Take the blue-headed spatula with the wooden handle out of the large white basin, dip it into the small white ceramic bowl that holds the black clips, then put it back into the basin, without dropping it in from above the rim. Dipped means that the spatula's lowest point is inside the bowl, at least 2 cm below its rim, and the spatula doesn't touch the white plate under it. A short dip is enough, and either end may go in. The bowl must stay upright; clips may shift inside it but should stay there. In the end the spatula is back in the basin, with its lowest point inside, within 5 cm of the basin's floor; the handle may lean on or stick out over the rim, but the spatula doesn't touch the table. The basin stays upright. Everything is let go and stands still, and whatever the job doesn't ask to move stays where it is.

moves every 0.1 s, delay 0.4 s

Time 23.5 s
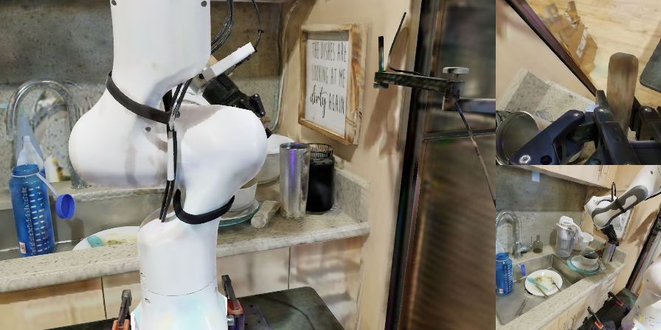C517 R507548477570567475439537430020e470449387

R528492526
R526497533499501502490
R525499539
R529499545500501502490
R523499538
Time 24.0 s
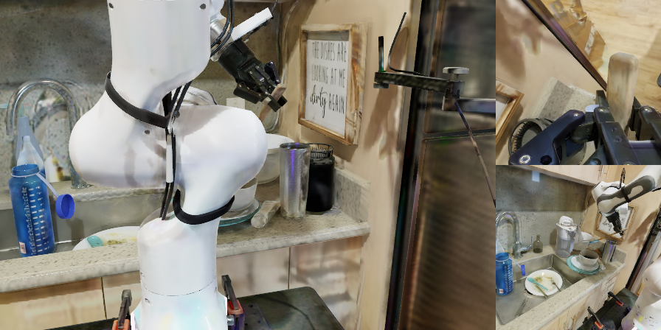C517 R516532483568570478437539433020e472449383

R523502541499500502490
R521504545500500502490
R522506551500499503490
R517506542
R515510544499499503490
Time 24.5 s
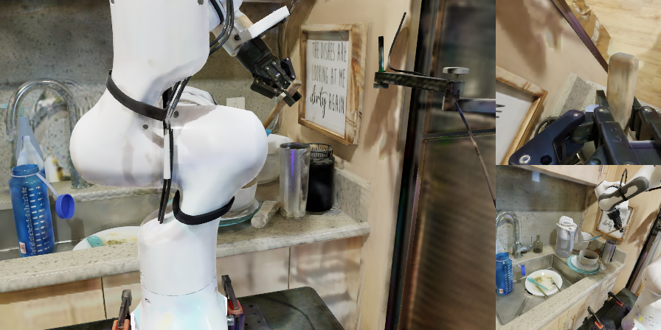C517 R525531493566572479436540435020e472450392

R513514547500499504490
R513517552500498505490
R510515542499499505490
R508520543499498505490
R506523545499497506490
